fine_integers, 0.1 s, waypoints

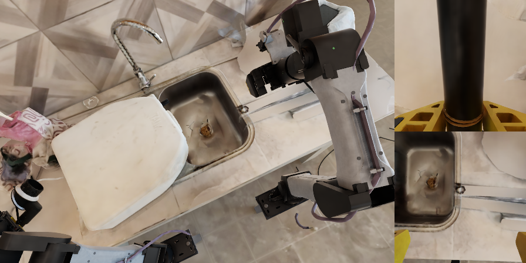R 277 -270 316, 47 2 -88, 0 -100 -2, 94. L 261 615 135, 10 19 -98, 90 40 17, 27. Camera 5 -7 845, 38 -4 -92, -40 -91 -13
27742,-26950,31605,-30320,-3,-7583,9400,26100,61520,13496,-16759,-26112,-3355,2700

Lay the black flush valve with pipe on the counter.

27748,-26950,31613,-30318,-6,-7590,9400,26297,61588,9112,-17225,-26093,-2983,0
